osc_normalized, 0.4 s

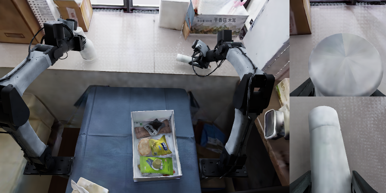R 517 -286 43, 38 64 -67, 91 -40 13, 44. L 540 294 149, 86 -20 -46, -19 -98 7, 49. Camera -150 -23 739, 53 -1 -85, 1 -100 2

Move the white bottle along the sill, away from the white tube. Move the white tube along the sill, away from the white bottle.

[-0.003, 0.006, -0.031, 0.003, 0.010, 0.006, 0.98, 0.001, 0.004, -0.022, 0.005, -0.002, 0.001, 0.84]
